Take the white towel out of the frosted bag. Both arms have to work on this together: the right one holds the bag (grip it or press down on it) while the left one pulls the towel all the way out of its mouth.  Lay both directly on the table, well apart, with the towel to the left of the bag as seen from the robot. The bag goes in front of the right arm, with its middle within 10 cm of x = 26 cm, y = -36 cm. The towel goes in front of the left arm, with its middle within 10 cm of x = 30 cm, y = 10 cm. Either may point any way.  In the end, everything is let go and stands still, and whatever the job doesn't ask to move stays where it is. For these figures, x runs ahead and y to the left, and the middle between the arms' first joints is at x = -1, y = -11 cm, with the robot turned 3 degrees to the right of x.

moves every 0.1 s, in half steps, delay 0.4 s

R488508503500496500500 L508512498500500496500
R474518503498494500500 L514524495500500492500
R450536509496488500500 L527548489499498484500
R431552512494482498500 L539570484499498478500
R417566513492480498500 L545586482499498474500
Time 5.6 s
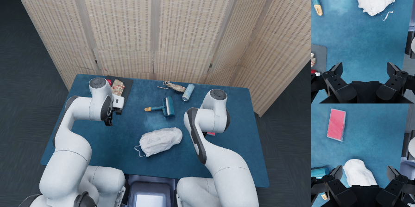C559 R568738354500600499490499400085e559654237 L443736368500600502493502400085e434654248

R432558510494484500500 L537572484499500478500
R432562510494486500500 L537572484499500476500
R430562510494486500500 L539572486501500476500
R422568510492484500500 L545580484500500472500
R434558506494488500500 L537568486499500478500
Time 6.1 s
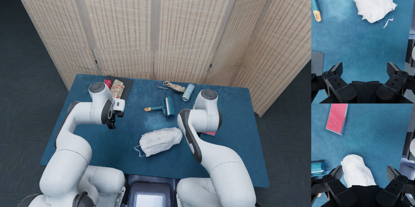C559 R559743356501600497499497400085e560652241 L448743366508600501496501400085e432654248

R434560508492486500500 L537570484499500478500
R432564508492486500500 L541572486499500476500
R422570510492484500500 L547580485499500474500
R436558507494488500500 L537568486499500480500
R434560510492488500500 L537572484499500480500
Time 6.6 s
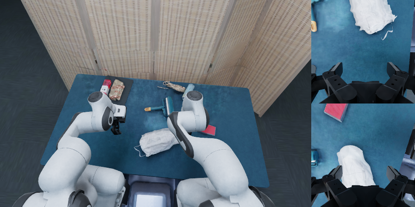C559 R548752358502600494510494401085e560649249 L454755363521598501497502400085e429654250

R433562512492486500500 L539574484499500478500
R423568514492484500500 L543580482499500474500
R435556514492488500500 L533568484499500480500
R433562512492488500500 L533572482499500482500
R433568514492488500500 L535574482499500482500e497478592
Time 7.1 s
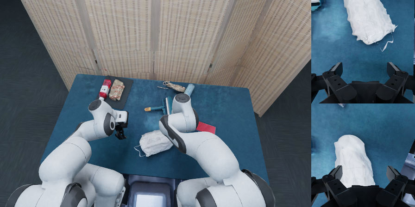C559 R538761359504600491520491402085e559647259 L462766360534594501499501400085e425652255

R431572514492486500500 L539578480499500480500e502478608
R441564511492488500500 L529570482497500486500
R449560511492490498500 L523566485497500488500
R458556510494490498500 L519558487497500490500
R464550510496490498500 L518550491500500492500
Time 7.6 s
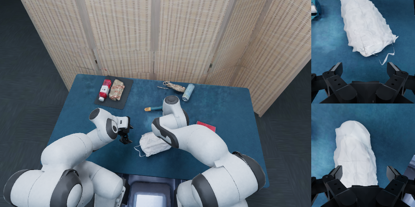C559 R527771360505599489530488405085e557646271 L470776357549587502501502400085e421649266

R470546510496492498500 L514544493500502494500
R474540507496492498500 L510538497
R478534507498494496500 L508534502500502498500
R484526507498494496500 L504528504
R484524507 L502526502500502500500
